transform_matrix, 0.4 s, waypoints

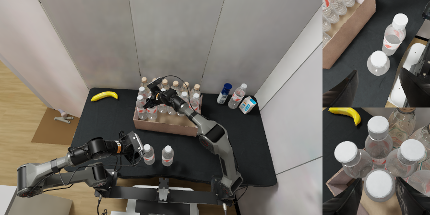R 407 95 211, 42 44 -79, 70 -72 -2, 44. L 110 123 259, 32 -53 -78, -86 -51 0, 61. Camera -163 2 1057, 53 4 -85, 6 -100 0
right matrix: 0.576 0.698 0.425 0.407 0.543 -0.715 0.439 0.095 0.611 -0.022 -0.792 0.211; gripper: 0.044
left matrix: 0.396 -0.861 0.319 0.110 -0.676 -0.508 -0.533 0.123 0.621 -0.004 -0.783 0.259; gripper: 0.061

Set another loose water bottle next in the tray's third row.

right matrix: 0.555 0.705 0.441 0.406 0.542 -0.709 0.450 0.098 0.630 -0.011 -0.776 0.220; gripper: 0.045
left matrix: 0.395 -0.862 0.319 0.110 -0.677 -0.507 -0.534 0.123 0.621 -0.005 -0.783 0.259; gripper: 0.062
